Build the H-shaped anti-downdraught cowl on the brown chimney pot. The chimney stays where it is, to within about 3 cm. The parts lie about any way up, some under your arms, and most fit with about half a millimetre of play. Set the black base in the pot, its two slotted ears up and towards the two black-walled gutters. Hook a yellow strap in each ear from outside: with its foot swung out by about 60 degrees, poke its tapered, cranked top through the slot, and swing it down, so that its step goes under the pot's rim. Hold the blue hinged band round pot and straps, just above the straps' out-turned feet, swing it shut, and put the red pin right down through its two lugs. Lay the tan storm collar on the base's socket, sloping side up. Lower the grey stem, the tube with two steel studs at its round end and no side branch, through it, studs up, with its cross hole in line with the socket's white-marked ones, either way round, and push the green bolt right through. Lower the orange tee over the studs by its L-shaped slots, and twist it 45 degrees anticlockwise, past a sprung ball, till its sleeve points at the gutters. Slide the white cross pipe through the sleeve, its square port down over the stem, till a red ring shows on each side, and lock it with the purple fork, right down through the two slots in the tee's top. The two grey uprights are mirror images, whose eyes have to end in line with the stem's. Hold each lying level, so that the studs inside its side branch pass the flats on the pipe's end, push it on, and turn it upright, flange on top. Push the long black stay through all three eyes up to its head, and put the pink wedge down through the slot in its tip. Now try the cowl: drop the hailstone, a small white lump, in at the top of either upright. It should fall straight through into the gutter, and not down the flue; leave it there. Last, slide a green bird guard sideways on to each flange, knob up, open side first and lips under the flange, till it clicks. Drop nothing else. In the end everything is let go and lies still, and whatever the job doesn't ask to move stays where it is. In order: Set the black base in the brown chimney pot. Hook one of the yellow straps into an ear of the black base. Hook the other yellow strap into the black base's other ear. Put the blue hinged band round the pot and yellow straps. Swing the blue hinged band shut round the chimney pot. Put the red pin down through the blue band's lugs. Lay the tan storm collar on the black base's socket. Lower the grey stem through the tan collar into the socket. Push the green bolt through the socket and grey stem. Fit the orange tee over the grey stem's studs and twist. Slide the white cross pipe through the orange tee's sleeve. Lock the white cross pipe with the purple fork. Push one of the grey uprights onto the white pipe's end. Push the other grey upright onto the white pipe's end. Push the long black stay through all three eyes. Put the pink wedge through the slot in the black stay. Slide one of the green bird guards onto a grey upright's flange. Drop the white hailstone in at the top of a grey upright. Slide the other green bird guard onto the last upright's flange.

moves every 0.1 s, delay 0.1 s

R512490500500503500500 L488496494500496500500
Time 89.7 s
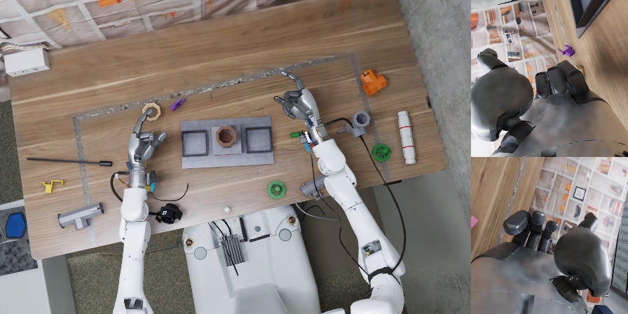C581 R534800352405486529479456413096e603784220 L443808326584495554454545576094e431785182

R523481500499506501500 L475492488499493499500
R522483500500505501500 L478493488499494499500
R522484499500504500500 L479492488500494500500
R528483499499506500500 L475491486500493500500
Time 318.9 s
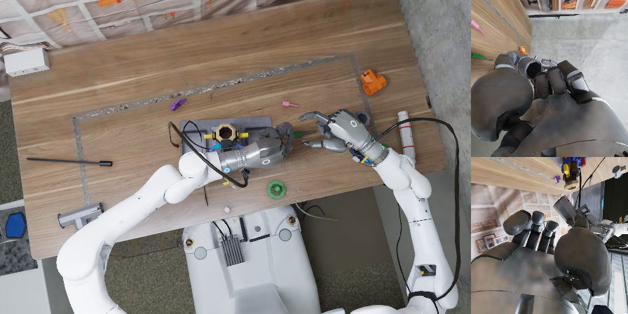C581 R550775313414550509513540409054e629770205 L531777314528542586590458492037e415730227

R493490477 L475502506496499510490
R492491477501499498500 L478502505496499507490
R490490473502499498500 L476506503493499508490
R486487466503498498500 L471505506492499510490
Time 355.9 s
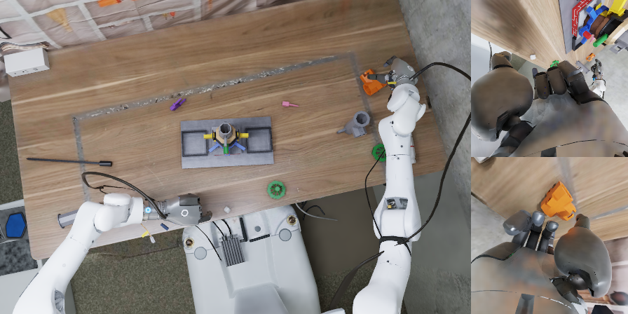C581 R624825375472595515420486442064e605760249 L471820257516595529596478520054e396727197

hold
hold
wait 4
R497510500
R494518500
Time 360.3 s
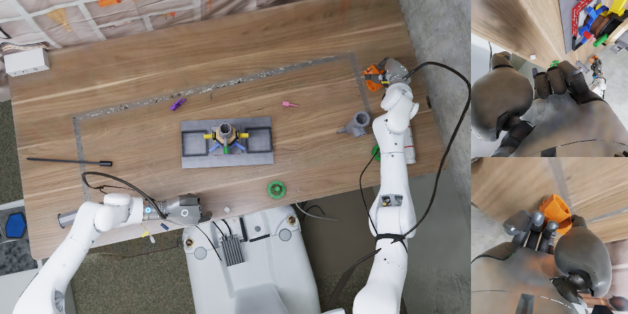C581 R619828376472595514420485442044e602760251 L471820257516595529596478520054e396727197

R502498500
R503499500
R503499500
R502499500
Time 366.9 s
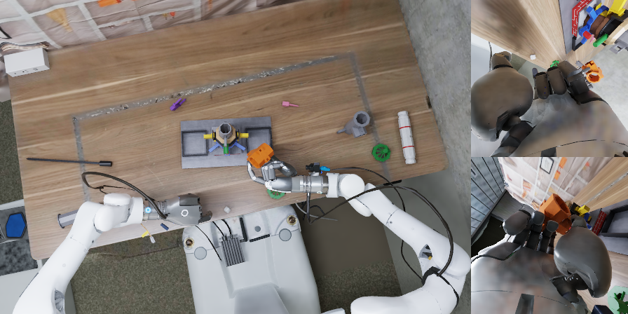C581 R518805298438503579577525559044e632757222 L471820257516595529596478520054e396727197

R475518487503485490490
R475519486502485490490
R484511493501491494490
R484510494501491495490
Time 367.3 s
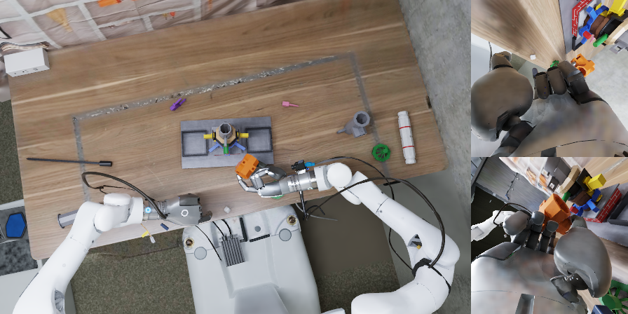C581 R509814292424512564565512575044e627760228 L471820257516595529596478520054e396727197

R481518488502487492490
R483513490501490494490
R483513493501491495490
R482520490501489493490e480499523
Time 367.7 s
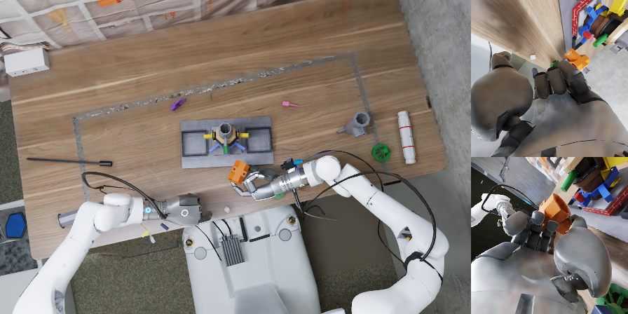C581 R503820288417518553555505583044e621762234 L471820257516595529596478520054e396727197

R482519490501490494490e481496524
R487517493501492495490
R490517494501494496490
R491516495500495497490
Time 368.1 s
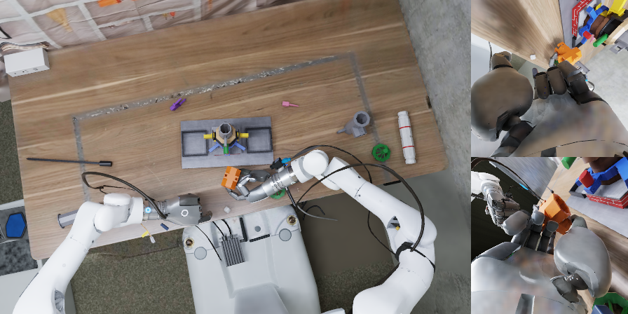C581 R498828285413525543545500589044e615762240 L471820257516595529596478520054e396727197

R492512496500496498490e488496514
R494507498500497499490e492492514
R497507499
R498508499
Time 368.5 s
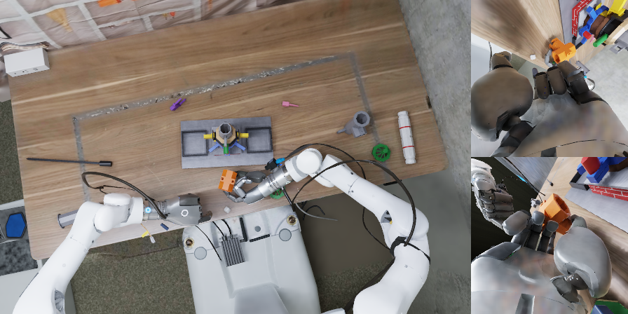C581 R496832283412527539540499591044e611761244 L471820257516595529596478520054e396727197

R498508499
R498507499e495495507
R499508498e495493509
R500508499
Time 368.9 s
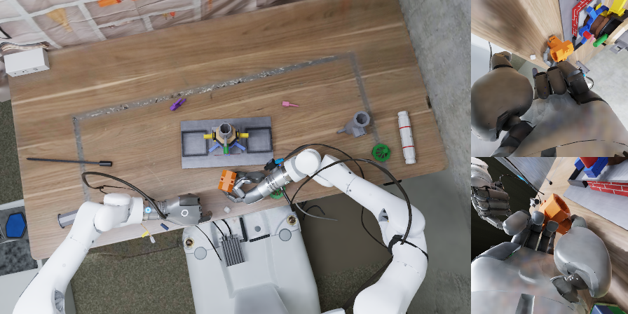C581 R496835283412527539540499592044e609761245 L471820257516595529596478520054e396727197

R499505499
R498501500
R498499501
R498499501
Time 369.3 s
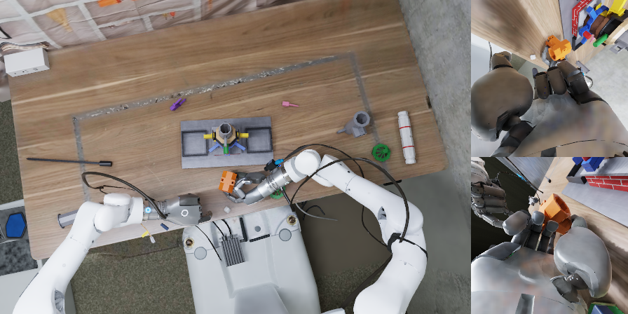C581 R496837283412527539540499592044e608761247 L471820257516595529596478520054e396727197

R498498500
R498498500
R498498500
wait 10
R500502499
R501504499
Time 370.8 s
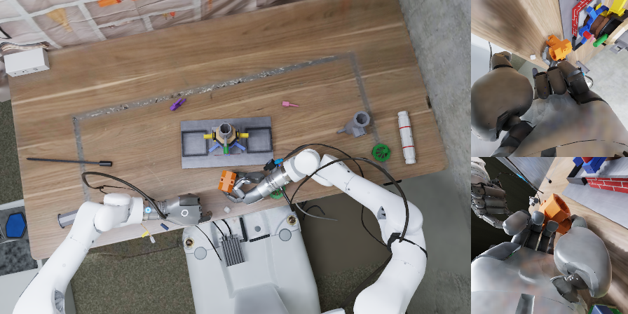C581 R495836283412527539540499592044e608760247 L471820257516595529596478520054e396727197

R502506499501500499490
R502508499e498495505
R501505499e498495505
R502503500
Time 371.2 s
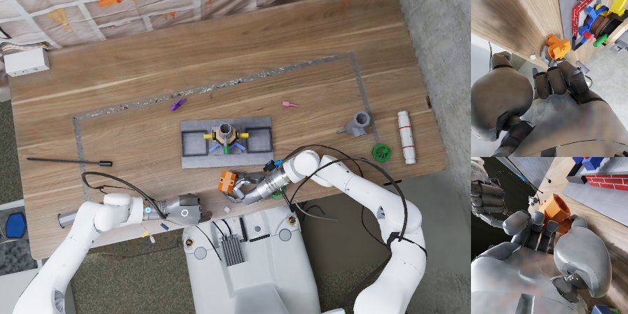C581 R495838283412527539540498592044e608760248 L471820257516595529596478520054e396727197

R502502500
hold
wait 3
R500500500500500500514
R498499499
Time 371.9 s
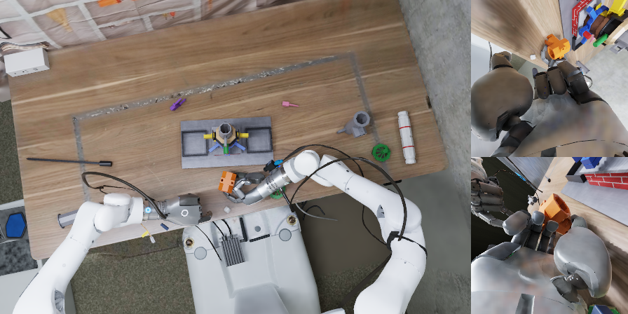C581 R496838283412527539540498592044e607760248 L471820257516595529596478520054e396727197

R498499498500500500507
R498500498
R500501498500500500506e499493506
R500501499500500500508e499492507
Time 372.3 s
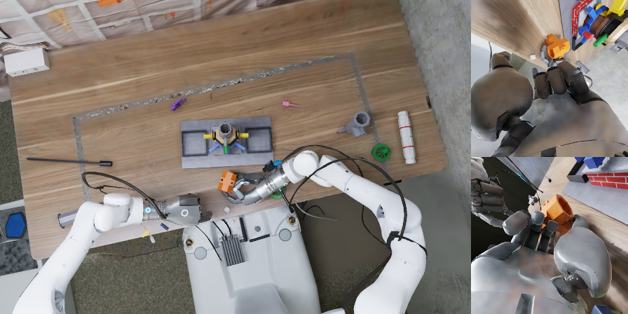C581 R495838282412526539540498592050e607759248 L471820257516595529596478520054e396727197

R502502499500499499510
R501501500500500499508
hold
hold
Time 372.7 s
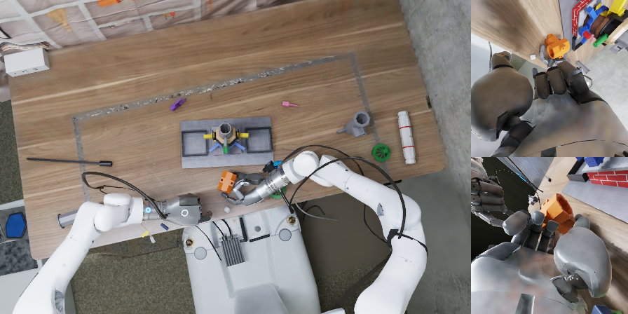C581 R495838282412527539540498592060e607758250 L471820257516595529596478520054e396727197

hold
hold
hold
hold
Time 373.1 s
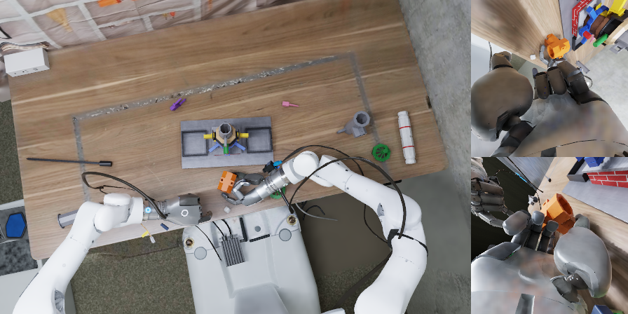C581 R495838282412527539540498592060e608757250 L471820257516595529596478520054e396727197

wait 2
R509493496
R518485492
R524478491500500501500
R525473492499501502500
R520477494
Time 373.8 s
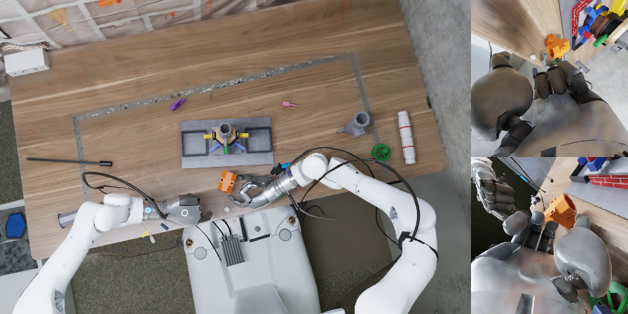C581 R502832279412526539540499591060e615753247 L471820257516595529596478520054e396727197

R513475502497504506500
R507469509495507510500e511489496
R506474510495507509500e508491497
R506475511494507509500
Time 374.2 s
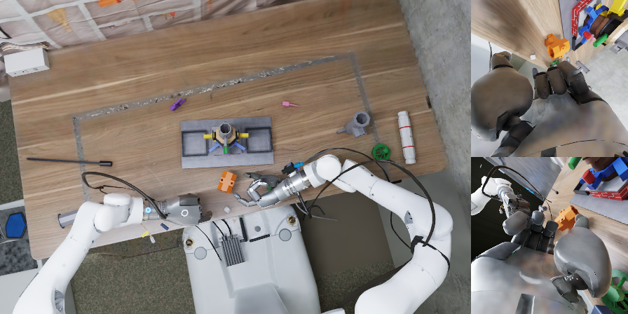C581 R506821281413520544546507588060e621748244 L471820257516595529596478520054e396727197

R506471514493509511500
R505480510495506508500
R505480510494506508500
R505473514492509511500
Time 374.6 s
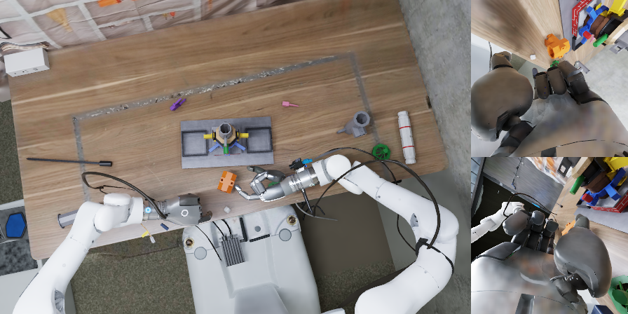C581 R508811286415513552553521582060e624747242 L471820257516595529596478520054e396727197

R504481511495507508500
R504484509494506508500 L507499508503504501500
R504478514491509511500 L515498516505508503500
R506475517490510512500 L522495525507512504500
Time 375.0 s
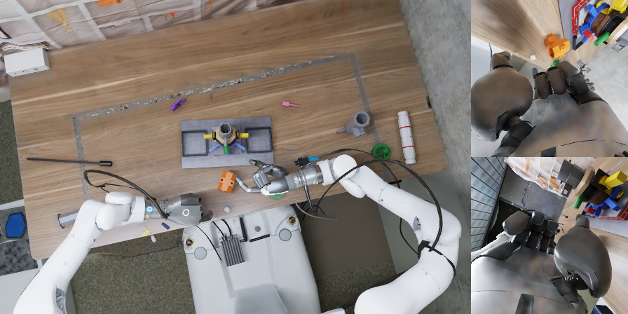C581 R510802291420508560558536573060e625747240 L473821259515594530597479516054e397727200

R506478515490509512500 L523495530509514506500
R503487508494506507500 L516496521506509504500
R503488508493506507500 L517495521506509504511
R504483513491508510500 L518498525507511506511
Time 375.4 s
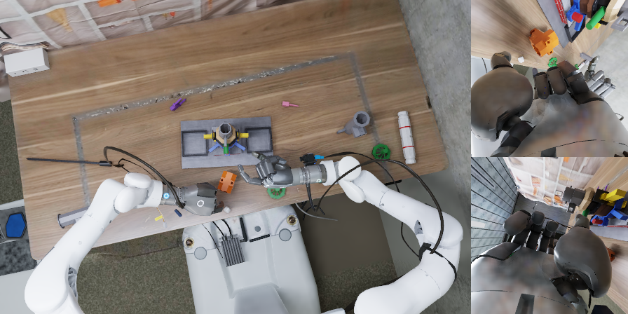C581 R512794297427505568560553560060e627748239 L481820268515592536599485498057e403726212

R504487510494506507500e500499501 L519495521506509503506
R503488508493505507500e501498500 L517495521507508504500
R504485513490507509500 L519497525508510506500
R503487509493506507500 L518495520506508504500
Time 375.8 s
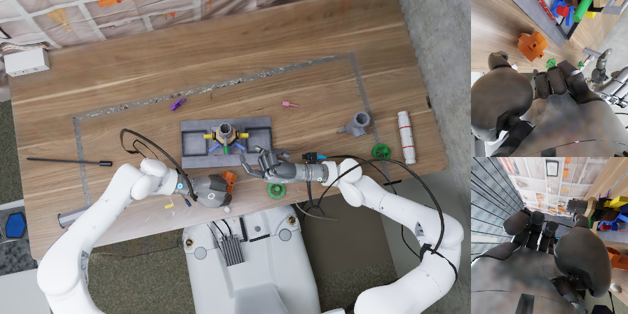C581 R514788303434505575559566547060e627748238 L488819276514589543598493484064e409725221

R503488509492506508500 L513496516505505503500
R505484515489508510500 L510499516505506504500
R505481517488509512500 L510497511504504502500
R504480517488509512500 L504497506
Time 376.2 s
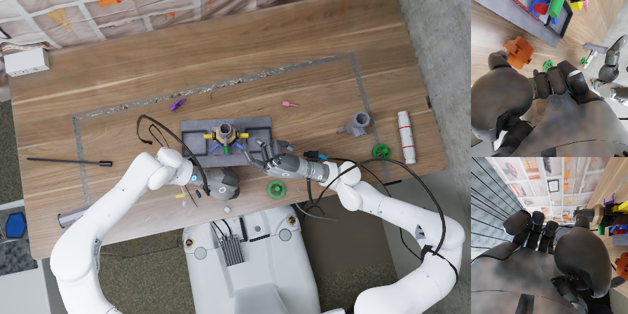C581 R516782308441508581554578531060e628748237 L494818282514587548597499474064e414724228

R504482516487509511500 L499500502
R504482516487508511500
R505483517487508512500
R505484517486508511500
